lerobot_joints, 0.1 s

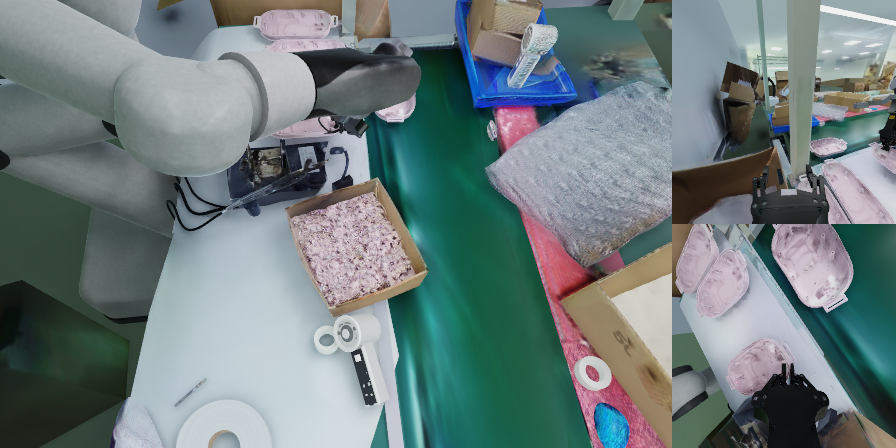R joints 90 35 -118 -76 86 50 33, 417 -103 55, -18 40 -90, 73 -56 -39, 6. L joints 36 11 -31 -123 -18 15 -38, 366 320 166, 93 -28 -24, -29 -96 0, 69. Camera 366 -714 790, 3 46 -89, 100 -7 -1
{"right_j1.pos": 90.5, "right_j2.pos": 35.0, "right_j3.pos": -117.8, "right_j4.pos": -76.1, "right_j5.pos": 86.0, "right_j6.pos": 50.4, "right_j7.pos": 33.0, "right_grip.pos": 8, "left_j1.pos": 36.0, "left_j2.pos": 11.1, "left_j3.pos": -30.9, "left_j4.pos": -123.2, "left_j5.pos": -18.1, "left_j6.pos": 14.7, "left_j7.pos": -37.6, "left_grip.pos": 100}

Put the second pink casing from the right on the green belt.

{"right_j1.pos": 90.4, "right_j2.pos": 34.8, "right_j3.pos": -117.5, "right_j4.pos": -75.7, "right_j5.pos": 86.6, "right_j6.pos": 50.4, "right_j7.pos": 32.0, "right_grip.pos": 0, "left_j1.pos": 36.0, "left_j2.pos": 11.1, "left_j3.pos": -30.9, "left_j4.pos": -123.2, "left_j5.pos": -18.1, "left_j6.pos": 14.7, "left_j7.pos": -37.6, "left_grip.pos": 100}
